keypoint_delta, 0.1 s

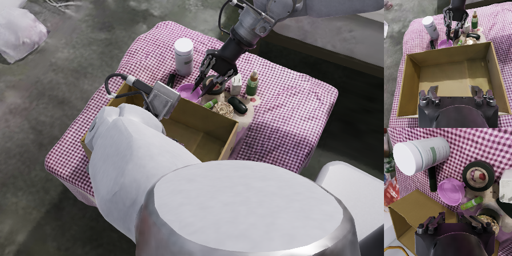R 12 808 585, -58 74 -35, 81 55 -19, 23. L -64 701 394, 8 86 50, 86 19 -47, 69. Camera 869, 0 86 51, 100 0 0

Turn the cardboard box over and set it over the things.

R495510496502498495494491491 L478501473507497507499495510
